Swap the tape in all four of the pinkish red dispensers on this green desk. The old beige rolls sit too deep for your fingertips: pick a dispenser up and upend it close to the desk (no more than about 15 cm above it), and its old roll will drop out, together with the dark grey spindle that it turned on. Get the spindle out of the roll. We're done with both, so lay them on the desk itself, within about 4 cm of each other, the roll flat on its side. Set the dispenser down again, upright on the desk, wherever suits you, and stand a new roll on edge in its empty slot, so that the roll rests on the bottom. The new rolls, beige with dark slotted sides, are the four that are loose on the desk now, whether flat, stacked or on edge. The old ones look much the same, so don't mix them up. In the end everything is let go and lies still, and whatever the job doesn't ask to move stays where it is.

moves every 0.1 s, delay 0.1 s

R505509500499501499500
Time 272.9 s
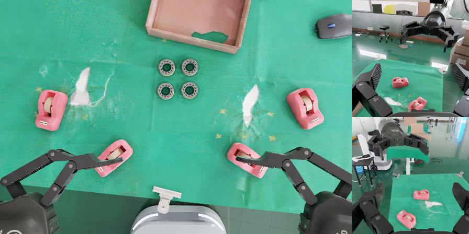C586 R515570234403514518517496598100e619566163 L495568232598507518518500402101e391569162

R509518499499502497500
R520539497497505494494
R528554497496506492494
R534566495494507490490
R535566496494508490493e511492473
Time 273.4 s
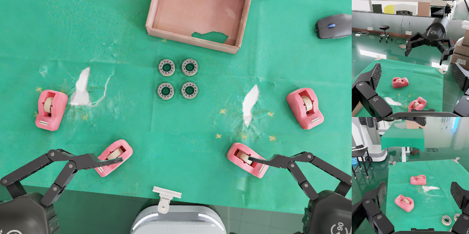C586 R523586233405523523523497597095e621566156 L495568232598507518518500402101e391569162

R535566495495509491491e509493473
R536567495494509491494
R535567494494509491492
R535566495495509491494
R535566494495509491500
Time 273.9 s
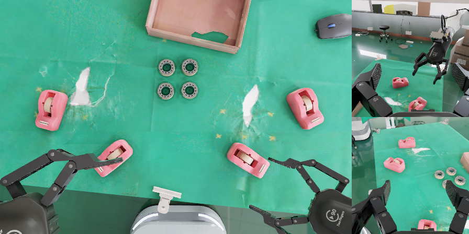C586 R541618232415539535537499593083e624565145 L495568232598507518518500402101e391569162

R534566494495509491500
R532564494495508492500
R531562494495508492500
R521545496496506494500
R513531496498504497500
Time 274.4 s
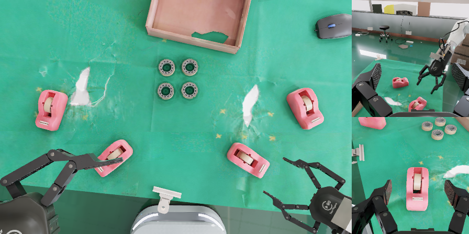C586 R557649230428554542550499587081e622569139 L495568232598507518518500402101e391569162

R505514499
R500505499
hold
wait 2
R496503502
R493507503
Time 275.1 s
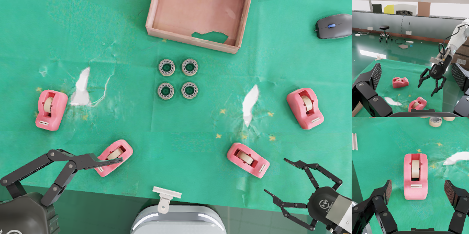C586 R560655229430556544552499585081e620571139 L495568232598507518518500402101e391569162

R485516507500500500491
R479523512500500500491
R478523512500500500494
R481519511
R486518509
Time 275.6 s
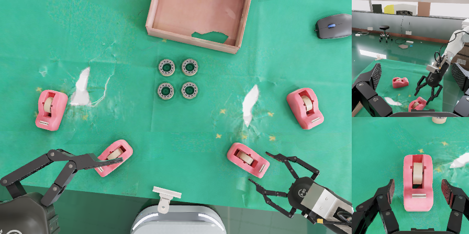C586 R552664233430556544552499585073e615577142 L495568232598507518518500402101e391569162

R487517508
R490512506
R493508504
R497504502500499500462
R498501500500499500462
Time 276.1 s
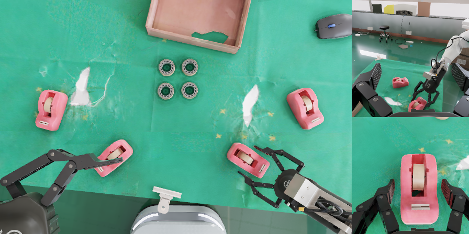C586 R548670236430556544552499585068e611582146 L495568232598507518518500402101e391569162

R500500500500500500472
R500501499500500500484
R500500499500500500484
R500500499500500500484
R500495499
R501489500
R502478501
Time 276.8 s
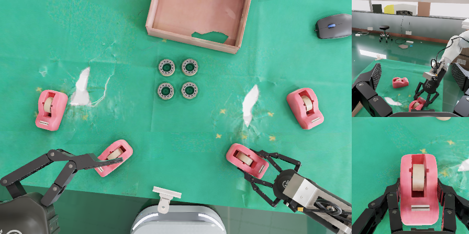C586 R547669236430556543552499585052e611581146 L495568232598507518518500402101e391569162

R503469501
R503473500
R505483500
R503493500
R502496501
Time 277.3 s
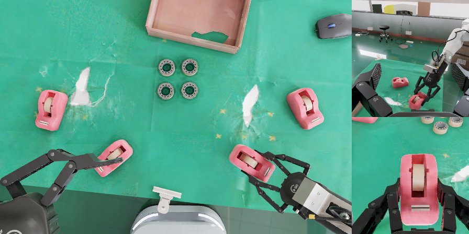C586 R547658236430556543552499585052e617576142 L495568232598507518518500402101e391569162

hold
hold
R500498501
R500498501
hold
hold
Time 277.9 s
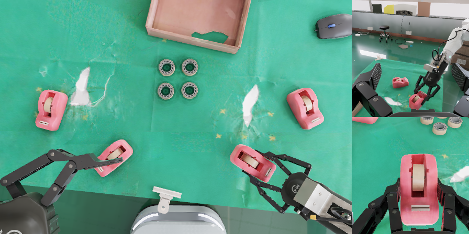C586 R547658236430556544552499585052e617575142 L495568232598507518518500402101e391569162

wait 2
R499499503496504503490
R498499505493509507490
R496497510487518515490
R493497513481526523490
R492497516479528528490
R492497516478528530490
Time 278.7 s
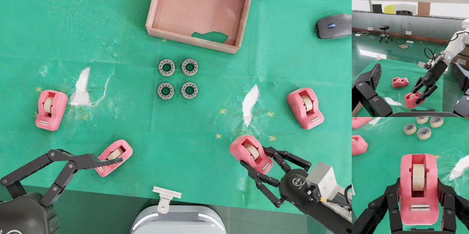C586 R547656241431549553571532563052e615578139 L495568232598507518518500402101e391569162

R491496518478527532490
R491496518479526534490
R491496518479525536490
R490495517479523537490
R490496515479521538490
